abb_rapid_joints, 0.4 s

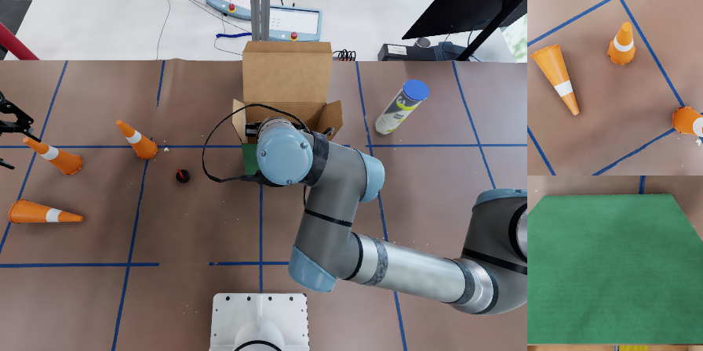R joints 26 -45 106 -98 69 -109, 527 -44 255, 65 -2 -76, 2 100 0, 23. L joints -69 -96 -131 -64 -132 -89, 426 491 324, 0 0 -100, 86 -51 0, 68. Camera 188 -8 796, 35 -1 -94, -2 -100 1
T_ROB_R: MoveAbsJ [26.1,-44.5,106.5,-98.3,69.2,-108.5], vmax, fine, tool0;
T_ROB_R: g_MoveTo 22.8;
T_ROB_L: MoveAbsJ [-69.4,-96.3,-130.9,-64.1,-132.4,-89.2], vmax, fine, tool0;
T_ROB_L: g_MoveTo 68.5;

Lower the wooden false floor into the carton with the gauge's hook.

T_ROB_R: MoveAbsJ [25.7,-45.3,105.2,-96.4,68.9,-108.2], vmax, fine, tool0;
T_ROB_R: g_MoveTo 0.0;
T_ROB_L: g_MoveTo 68.0;
